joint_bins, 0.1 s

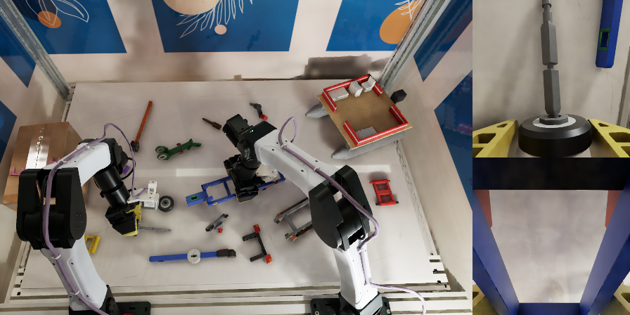R joints 34 125 101 -62 -15 106, 332 -19 56, -10 27 -96, -94 -33 1, 64. L joints 1 117 74 -80 16 86, 226 261 34, -54 -28 -79, -81 -9 58, 47. Camera -37 -10 905, 48 -1 -88, -2 -100 0

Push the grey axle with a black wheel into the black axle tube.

128 128 128 128 128 128 62 128 127 128 128 128 128 11
